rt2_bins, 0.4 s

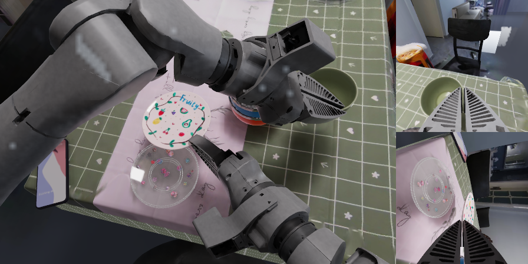R 439 52 90, 59 71 -38, 24 29 93, 3. L 522 -177 142, 25 -73 -63, -96 -29 -5, 5. Camera 229 -60 563, 43 21 -88, 25 -96 -11

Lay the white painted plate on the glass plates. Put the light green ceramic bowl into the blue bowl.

0 89 130 110 128 129 160 255 135 156 151 128 129 146 255
